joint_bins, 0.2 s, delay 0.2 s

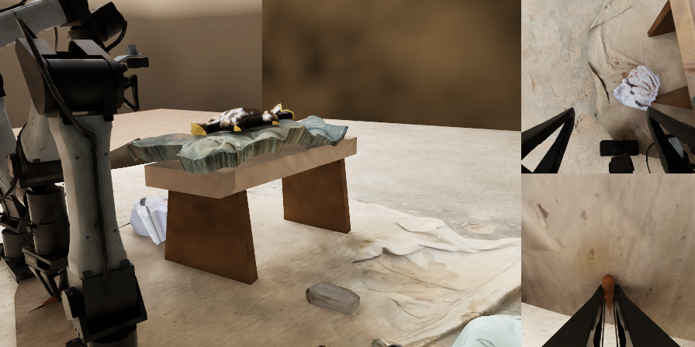R joints 89 95 50 -46 1 77, 10 21 17, 2 -1 -100, 20 -98 1, 13. L joints 13 77 99 -85 7 12, 272 279 317, 48 -1 -88, -1 -100 0, 98. Camera -189 -745 415, 64 73 -24, 75 -66 0

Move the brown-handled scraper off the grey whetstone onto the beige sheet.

128 128 128 128 128 128 0 128 128 128 128 128 128 255
